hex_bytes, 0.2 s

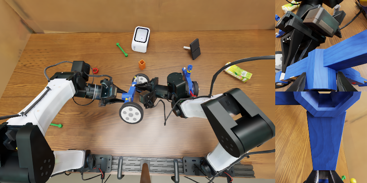R -33 617 276, -93 22 30, 0 -81 59, 13. L -85 564 213, 90 43 -2, -8 14 -99, 33. Camera 748, -4 92 38, 100 5 0

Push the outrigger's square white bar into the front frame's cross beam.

80C8147F87F780E7EF9AC8078048047F9812808E25
